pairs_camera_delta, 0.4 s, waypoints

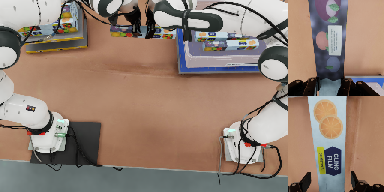R 16 -328 1026, -24 31 92, -3 94 -33, 79. L -21 -327 1024, 25 33 91, 3 -94 33, 37. Camera 1142, 0 -33 -94

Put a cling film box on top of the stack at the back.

R: position x=+20 y=-4 z=-18 rotation rx=-0.3 ry=-0.2 rz=+0.2 grip=-3 | L: position x=-21 y=-6 z=+1 rotation rx=+0.0 ry=+0.2 rz=+0.4 grip=-37
